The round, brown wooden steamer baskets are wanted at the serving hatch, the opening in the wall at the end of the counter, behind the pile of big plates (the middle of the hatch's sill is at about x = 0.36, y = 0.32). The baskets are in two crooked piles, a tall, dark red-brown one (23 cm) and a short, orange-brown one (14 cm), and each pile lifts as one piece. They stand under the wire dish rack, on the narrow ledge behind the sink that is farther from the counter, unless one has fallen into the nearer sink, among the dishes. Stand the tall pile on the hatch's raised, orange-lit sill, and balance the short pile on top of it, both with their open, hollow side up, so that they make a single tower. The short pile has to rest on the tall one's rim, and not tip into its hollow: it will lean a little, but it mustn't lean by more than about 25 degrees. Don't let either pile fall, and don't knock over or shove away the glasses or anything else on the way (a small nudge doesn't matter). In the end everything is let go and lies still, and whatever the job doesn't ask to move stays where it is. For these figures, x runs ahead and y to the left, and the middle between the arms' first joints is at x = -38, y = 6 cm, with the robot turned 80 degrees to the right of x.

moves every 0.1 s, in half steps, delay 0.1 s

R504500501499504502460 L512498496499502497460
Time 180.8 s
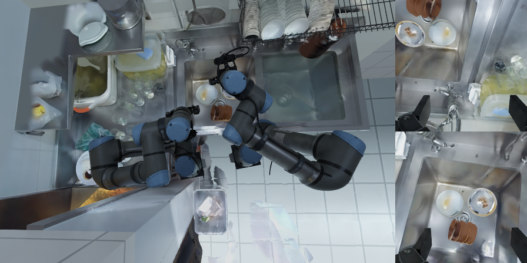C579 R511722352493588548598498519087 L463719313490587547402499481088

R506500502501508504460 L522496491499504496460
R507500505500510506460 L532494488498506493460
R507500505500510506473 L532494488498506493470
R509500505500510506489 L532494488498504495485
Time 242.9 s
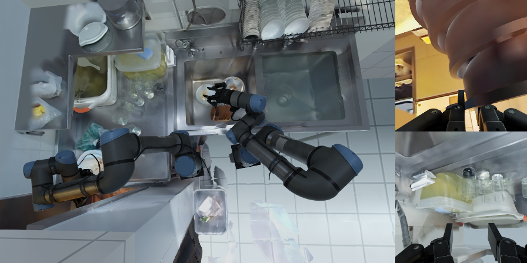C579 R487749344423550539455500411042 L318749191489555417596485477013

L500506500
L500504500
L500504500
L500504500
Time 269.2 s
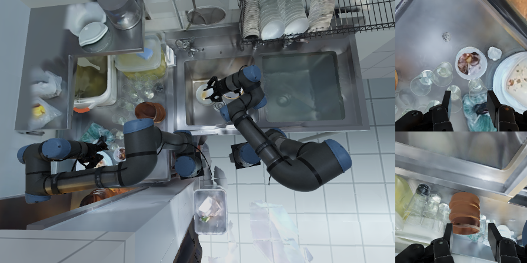C579 R487757343429570498520518404042 L354737263498600500430498429043

hold
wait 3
L501508503501504498500
L506516508504512495500
L510528514507520492500
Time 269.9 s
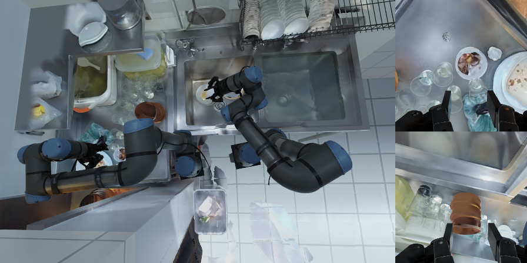C579 R487757343429570499520518404042 L355738263498600500429499430043

L512536519510524491500
L515544522512528490500
L518550526517534489500
L523554530519538488500
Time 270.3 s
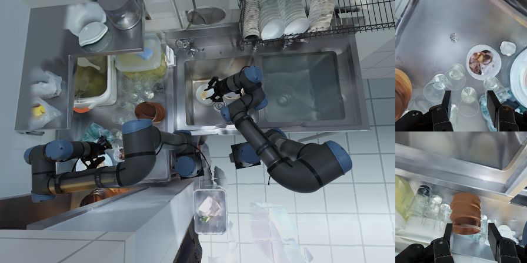C579 R487757343429570499520518404042 L357744267504600507419507442043

L528556534521540488500
L533558537523542489500
L536560541529546491500
L538558541531546492500
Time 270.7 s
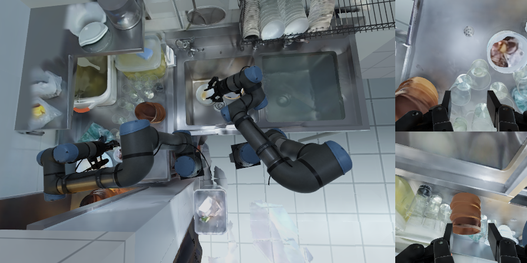C579 R487757343429570499520518404042 L362754273515597518408520467043

L541556545534546493500
L545554546536546494500
L547552547537546496500
L550548545539544499500
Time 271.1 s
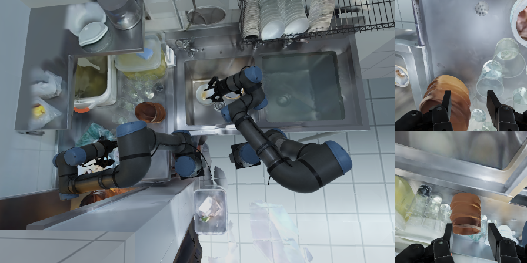C579 R487757343429570499520518404042 L370764281526591532404527500043

L550542545540542502500
L550538545541538504500
L549532547540536506500
L548528545542532509500
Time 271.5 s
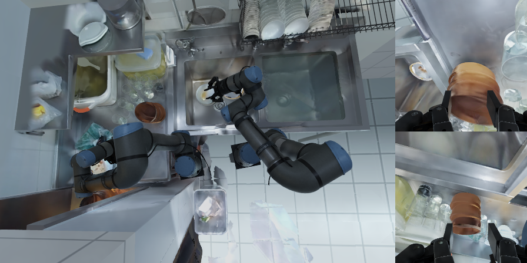C579 R487757343429570499520518404042 L379772289535582546408522531043

L547524542542530509500
L543520539539526510500
L540516538535522510500
L537512534532520511500
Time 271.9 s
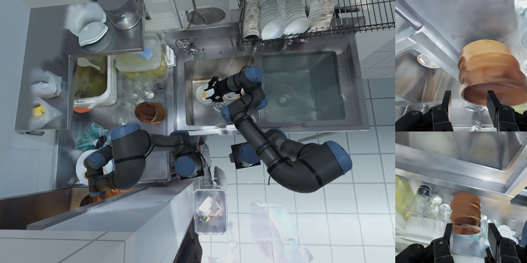C579 R487757343429570499520518404042 L388776297540570558415506552043

L533508531530516511500
L528506527526514509500
L524504523523510508500
L519504519519508507500
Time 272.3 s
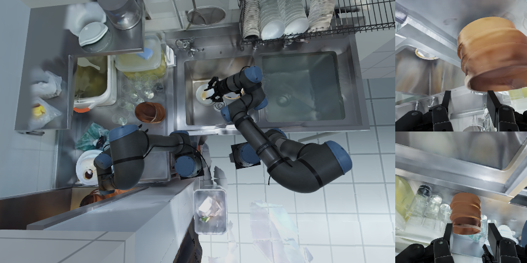C579 R487757343429570499520518404042 L393777302542562566420490560043

L514502514515506505500
L508502507509504503500
L503500503
hold
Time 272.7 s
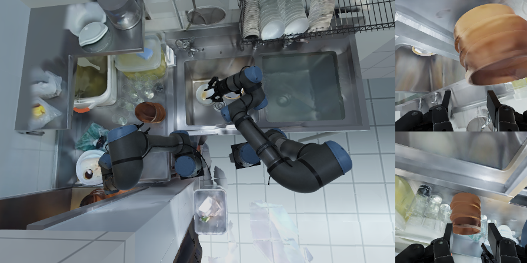C579 R487757343429570499520518404042 L396778305543558570423483561043

hold
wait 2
L506508508498498499500
L509516516498496499500
L513522522
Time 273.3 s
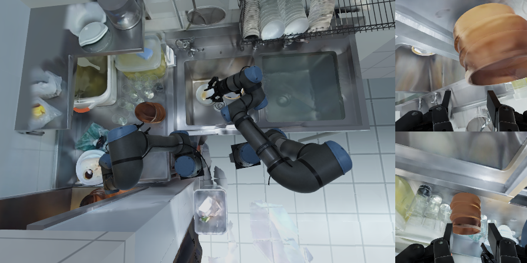C579 R487757343429570499520518404042 L396778306542558570423483561043

L513520522500496500500
L513520522500494500500
L513520524500494500500
L513520522
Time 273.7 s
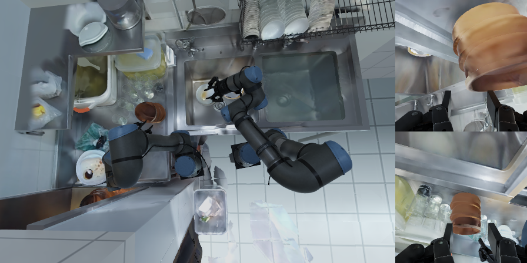C579 R487757343429570499520518404042 L399782309540558571421483559043

L512518519500496500500
L511516517
L508514518
L509514516
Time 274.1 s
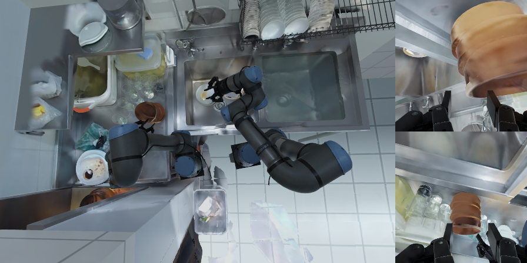C579 R487757343429570499520518404042 L401785313538558572419483557043

L507514515
L508512513
L506510513
L507508511
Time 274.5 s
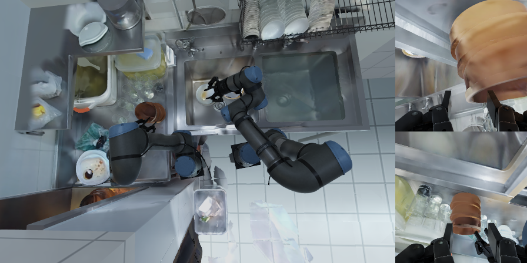C579 R487757343429570499520518404042 L402787316538558572419483557043

L506508508
L506506508
L504506508
L504506508
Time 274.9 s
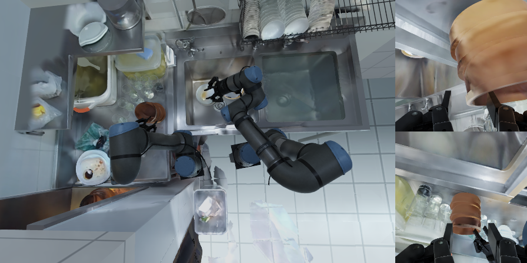C579 R487757343429570499520518404042 L403789317538558572419483557043

L504506506
L504504506
L502504505
L502504505
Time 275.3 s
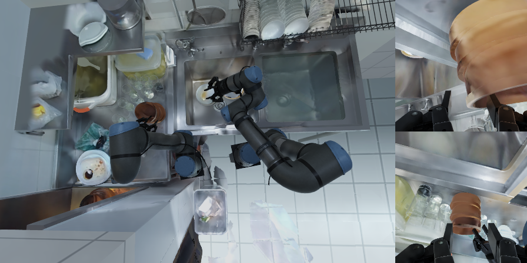C579 R487757343429570499520518404042 L403789318538558572419483557043

L503504503
L503504503
L503504503
L502504505
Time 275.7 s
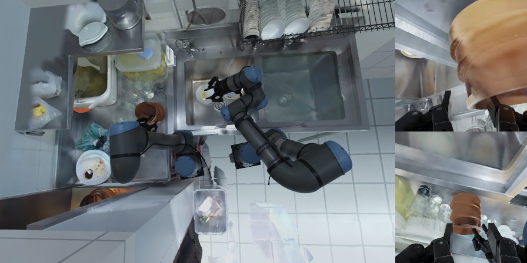C579 R487757343429570499520518404042 L404790319538558572419483557043

L502504505
L502504505
L503504503
L503504503
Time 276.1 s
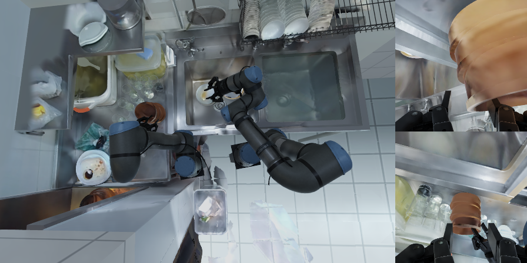C579 R487757343429570499520518404042 L404791320538558572419483557043

L502504505
L502504505
L501502503500500500460
L500502500500500500460
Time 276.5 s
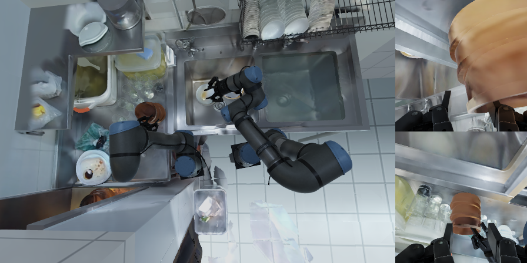C579 R487757343429570499520518404042 L405791321538558572419483557043

L500500500500500500460
L500500500500500500472
L500500500500502500486
L500500500500502500486
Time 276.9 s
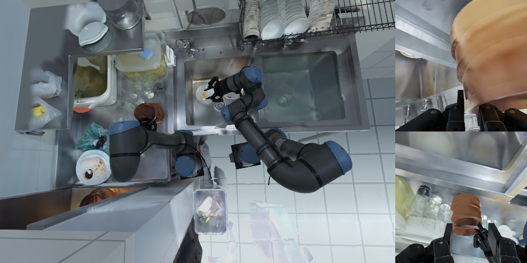C579 R487757343429570499520518404042 L405791321538558572419483557014

L500500500500500500486
hold
hold
hold
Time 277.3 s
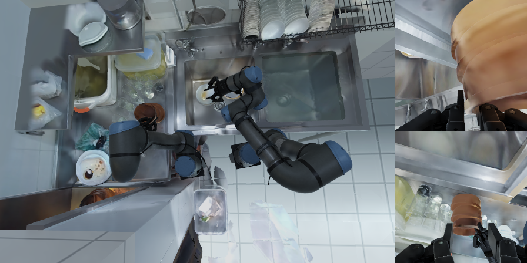C579 R487757343429570499520518404042 L405791321539558572419483557014

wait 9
L500494500
L500490500
L500480500
L500476500
L500470500
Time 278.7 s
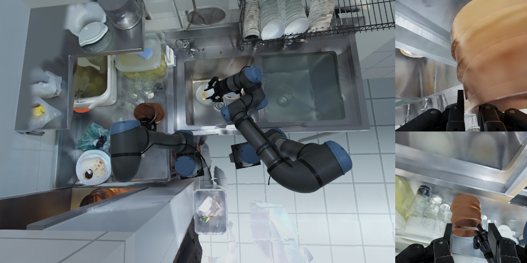C579 R487757343429570499520518404042 L405789321539558572419483557014

L500468500
L500464500
L500462500
L500476500
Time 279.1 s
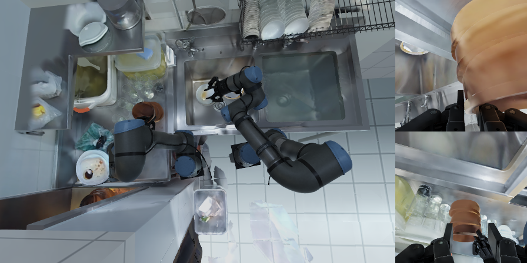C579 R487757343429570499520518404042 L405783321539558572419483557014

L500490500
hold
hold
L501482504500488500490
L500464511500474500490
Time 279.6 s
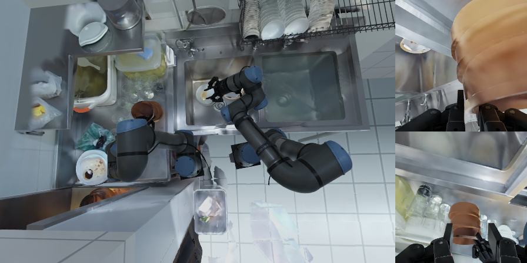C579 R487757343429570499520518404042 L405781321538558572419483556014

L502450513500462500490
L502452513498462499490
L502452513499462497490
L502452513499462497490
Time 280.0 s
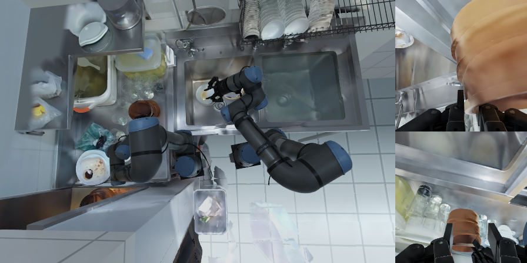C579 R487757343429570499520518404042 L405772323522558578409484538014

L502452513501462498490
L502452513500462500490
L502452513500462500490
L500452511500462500490
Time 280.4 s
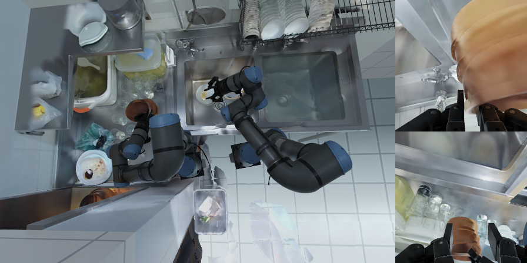C579 R487757343429570499520518404042 L405764325503558581402485515014

L497450508501462498490
L494450506501462498490
L489448502501462498490
L485448499500464500490
